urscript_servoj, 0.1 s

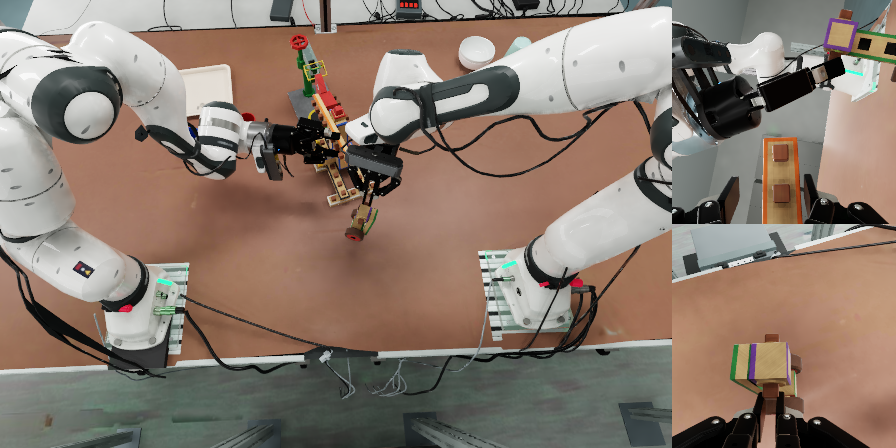R joints 22 -1 35 -136 36 124 -124, 159 -83 191, -46 19 -87, 38 93 0, 13. L joints -31 23 -6 -135 -115 96 -119, 296 -16 237, -24 -97 9, -19 -5 -98, 58. Camera -257 11 1030, 39 -1 -92, -5 -100 -1
servoj([0.3882, -0.0217, 0.6114, -2.3808, 0.6197, 2.1652, -2.1607]) # right
rq_move(219) # right
servoj([-0.5468, 0.3971, -0.1036, -2.3574, -1.9993, 1.6703, -2.0733]) # left
rq_move(91) # left

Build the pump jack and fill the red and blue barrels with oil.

servoj([0.3882, -0.0243, 0.6114, -2.3820, 0.6197, 2.1652, -2.1607]) # right
rq_move(254) # right
servoj([-0.5588, 0.4197, -0.1148, -2.3451, -2.0518, 1.6963, -2.0603]) # left
rq_move(92) # left
